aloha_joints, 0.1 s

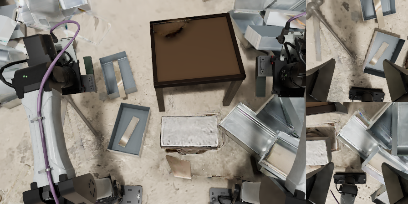R joints -12 86 111 -88 -5 -10, 273 -271 316, 45 -1 -89, -2 -100 0, 87. L joints 17 85 97 -69 6 9, 315 301 281, 54 5 -84, 10 -99 0, 87. Camera -9 -3 884, 40 10 -91, 4 -99 -10
[0.298, 1.482, 1.689, -1.210, 0.105, 0.157, 1.00, -0.210, 1.505, 1.929, -1.537, -0.087, -0.177, 1.00]

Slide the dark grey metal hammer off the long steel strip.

[0.360, 1.460, 1.579, -1.019, 0.083, 0.111, 0.99, -0.210, 1.505, 1.929, -1.537, -0.087, -0.177, 1.00]
